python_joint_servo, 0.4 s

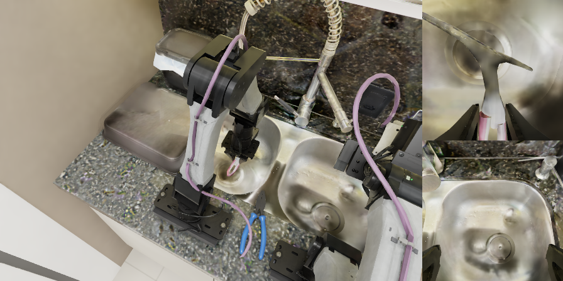R joints -5 39 37 -43 -4 -3, 232 -168 357, 71 0 -71, 0 -100 0, 89. L joints -6 109 42 -26 -1 -8, 243 137 117, -5 1 -100, 3 -100 -2, 21. Camera -200 -4 876, 51 27 -82, 47 -88 0
right.servo_j([-0.089, 0.682, 0.649, -0.754, -0.064, -0.061])
right.gripper.move(0.089)
left.servo_j([-0.102, 1.896, 0.728, -0.450, -0.011, -0.134])
left.gripper.move(0.021)

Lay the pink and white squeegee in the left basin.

left.servo_j([-0.101, 2.123, 0.688, -0.152, -0.005, -0.116])
left.gripper.move(0.000)
